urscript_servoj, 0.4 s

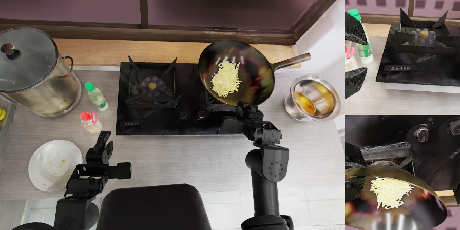R joints 13 -23 -12 -127 63 11 67, 462 -370 284, 69 -4 -73, 72 -9 69, 14. L joints 29 37 -31 -147 -83 45 -49, 337 176 257, 74 -10 -67, -68 -4 -74, 44. Camera 142 -9 1076, 33 -8 -94, -3 -100 8
servoj([0.2216, -0.4067, -0.2067, -2.2104, 1.1035, 0.1976, 1.1671]) # right
rq_move(218) # right
servoj([0.5131, 0.6458, -0.5422, -2.5625, -1.4555, 0.7925, -0.8622]) # left
rq_move(138) # left

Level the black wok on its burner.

servoj([0.2502, -0.3915, -0.1951, -2.1908, 1.1383, 0.1859, 1.0800]) # right
rq_move(133) # right
rq_move(137) # left
